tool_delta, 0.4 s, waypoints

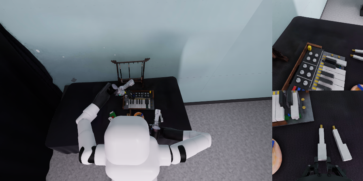R 162 1223 503, 13 73 67, 98 0 -19, 19. L -36 1124 715, 67 70 23, 32 0 -95, 29. Camera 1257, -1 82 57, 100 1 0

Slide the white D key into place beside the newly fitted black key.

R536481485504506497481 L500500500500500500501
